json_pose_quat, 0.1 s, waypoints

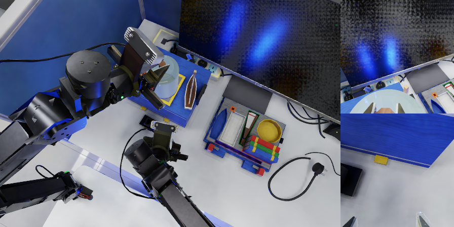R 277 82 92, 63 14 -77, 20 -98 -1, 45. L 384 129 387, 84 -39 -38, -42 -91 -1, 15. Camera 176 10 828, 25 12 -96, 42 -91 0
{"right": {"position": [0.277, 0.082, 0.092], "rotation": [0.039, -0.935, -0.094, -0.340], "gripper": 0.045}, "left": {"position": [0.384, 0.129, 0.387], "rotation": [0.118, 0.810, -0.181, 0.545], "gripper": 0.015}}

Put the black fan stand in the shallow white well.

{"right": {"position": [0.281, 0.126, 0.087], "rotation": [0.021, -0.930, -0.050, -0.363], "gripper": 0.046}, "left": {"position": [0.384, 0.129, 0.388], "rotation": [0.117, 0.810, -0.181, 0.546], "gripper": 0.000}}
